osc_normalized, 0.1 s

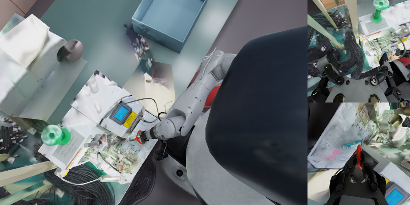R 269 119 88, 40 45 -80, 53 59 60, 9. L 357 450 373, 76 -30 -57, -38 -92 -1, 121. Camera 227 76 975, 9 -15 -98, -86 -51 0

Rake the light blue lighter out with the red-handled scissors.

[-0.018, -0.033, 0.000, -0.005, 0.007, 0.020, 1.00, 0.000, 0.000, 0.000, 0.000, 0.000, 0.000, -1.00]
